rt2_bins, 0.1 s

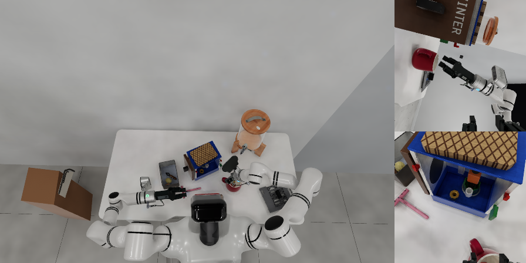R 338 -148 127, 29 18 -94, 66 -75 6, 39. L 227 103 250, 10 -100 1, 25 3 97, 37. Camera -93 44 1396, 50 -1 -87, -3 -100 0

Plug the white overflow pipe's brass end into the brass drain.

0 127 124 129 122 137 132 92 128 128 128 128 128 128 99
